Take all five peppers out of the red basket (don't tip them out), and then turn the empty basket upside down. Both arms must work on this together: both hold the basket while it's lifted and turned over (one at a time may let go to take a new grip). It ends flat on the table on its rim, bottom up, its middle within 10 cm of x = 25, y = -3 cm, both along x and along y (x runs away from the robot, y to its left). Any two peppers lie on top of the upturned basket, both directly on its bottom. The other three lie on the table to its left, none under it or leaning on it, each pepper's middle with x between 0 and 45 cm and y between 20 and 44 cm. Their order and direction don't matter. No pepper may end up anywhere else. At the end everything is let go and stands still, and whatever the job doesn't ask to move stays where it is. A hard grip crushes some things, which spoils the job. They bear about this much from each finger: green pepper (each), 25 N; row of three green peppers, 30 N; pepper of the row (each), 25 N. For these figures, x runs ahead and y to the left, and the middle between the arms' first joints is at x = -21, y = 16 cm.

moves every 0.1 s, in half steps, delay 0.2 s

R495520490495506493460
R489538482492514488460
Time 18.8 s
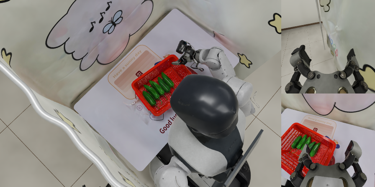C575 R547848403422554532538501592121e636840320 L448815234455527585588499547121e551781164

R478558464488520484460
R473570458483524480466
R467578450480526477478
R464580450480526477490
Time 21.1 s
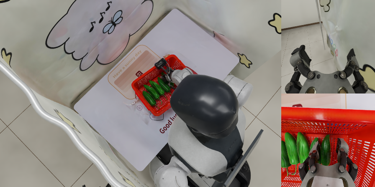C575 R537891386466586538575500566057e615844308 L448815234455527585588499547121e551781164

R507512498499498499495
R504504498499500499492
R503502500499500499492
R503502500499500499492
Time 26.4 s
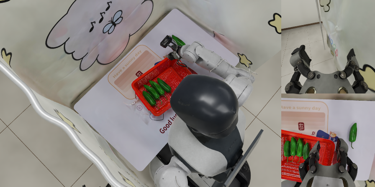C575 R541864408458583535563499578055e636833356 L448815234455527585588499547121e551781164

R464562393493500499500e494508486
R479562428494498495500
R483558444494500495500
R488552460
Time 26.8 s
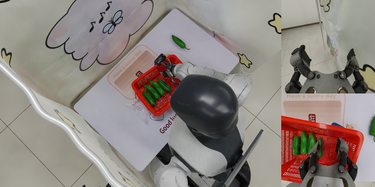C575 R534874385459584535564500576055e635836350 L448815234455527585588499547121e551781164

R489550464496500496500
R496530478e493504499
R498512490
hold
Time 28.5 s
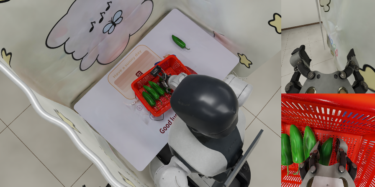C575 R531895377462586534567500575050e632840344 L448815234455527585588499547121e551781164

R501502499499500499492
R500500500500500500492
R500500500500500500492
R500500500500500500492
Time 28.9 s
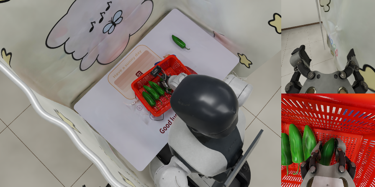C575 R531895377463587533567500575039e632840344 L448815234455527585588499547121e551781164

R500500500500500500492
R500500500500500500492
R500500500500500500492
R500500500500500500506
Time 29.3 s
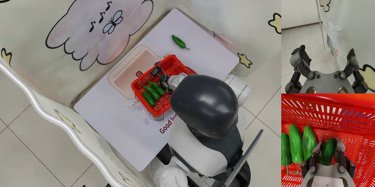C575 R531895377463587533567500575035e632840344 L448815234455527585588499547121e551781164

R500468500
R500436503
R495394514500494503500
R496374523501492501500
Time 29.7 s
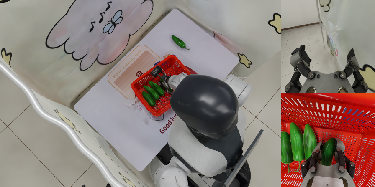C575 R532894376464588532567500574034e632840344 L448815234455527585588499547121e551781164

R499366547503488503500
R498370562503486503500
R504396597504488501500
R507418621506486502500
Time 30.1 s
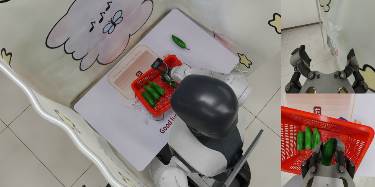C575 R532870380462588527561502579034e631836356 L448815234455527585588499547121e551781164

R515452639504490501500e517444566
R519472645504492501500e518440561
R524482650504492498500
R523484646503492500500
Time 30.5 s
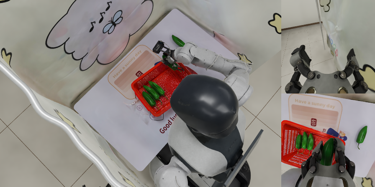C575 R533857402458588523552502586034e631827369 L448815234455527585588499547121e551781164

R518506634501494501500e495456541
R516530621501494501500e492460539
R516576584
R509608550500504500500
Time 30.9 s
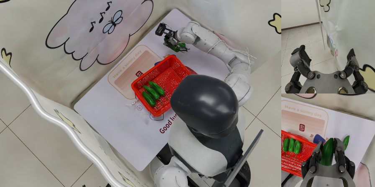C575 R536857428455587521545501589034e631820377 L448815234455527585588499547121e551781164

R502630513
R504636498497504500500
R502616491
R504594493
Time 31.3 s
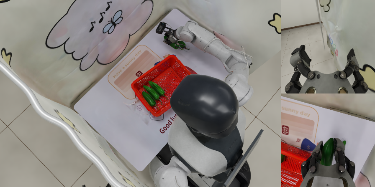C575 R537877439455586523546500589034e628821377 L448815234455527585588499547121e551781164

R501568496
R500554497
R499528499500502500514
R499510499500502500514
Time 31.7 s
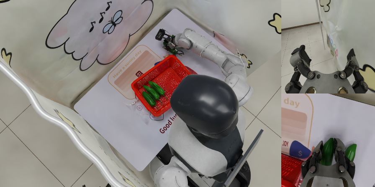C575 R538894438455586523546501589034e626826374 L448815234455527585588499547121e551781164

R499500501500500500510
hold
hold
hold
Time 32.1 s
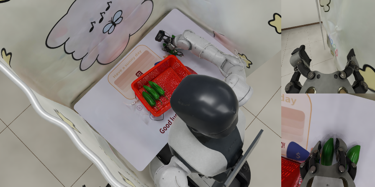C575 R538897437455587523547501588047e625826373 L448815234455527585588499547121e551781164

hold
R499470499
R498440496501502499500
R492404479500506497500
R489390458497510492500
R478392432497512492500
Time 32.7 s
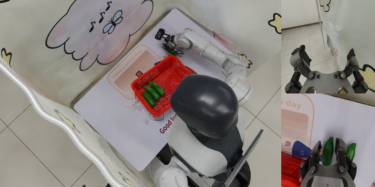C575 R538889436457587523549501587047e626825374 L448815234455527585588499547121e551781164

R469402414497512492500
R465430389500510497512
R464452375503508503512
R470484359503506505508e515500492
